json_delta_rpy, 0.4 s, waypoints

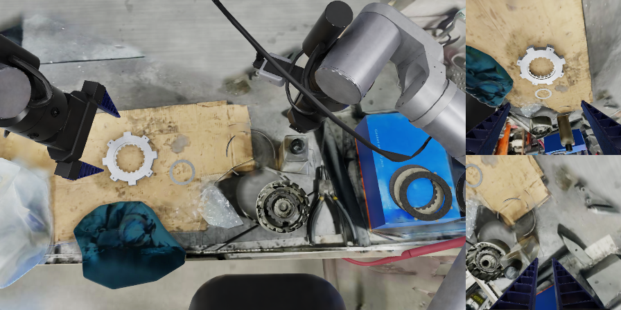R 443 -125 143, 10 20 -97, 88 -48 -1, 22. L 397 233 136, 1 -30 -95, 96 -27 10, 103. Camera 145 6 944, 27 -1 -96, -2 -100 0

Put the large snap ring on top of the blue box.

{"right": {"position": {"x": 15.9, "y": 67.3, "z": -67.9}, "rotation": {"roll": -8.7, "pitch": 4.5, "yaw": 9.8}, "grip": 0.21}, "left": {"position": {"x": -0.1, "y": 0.0, "z": 0.1}, "grip": 1.00}}
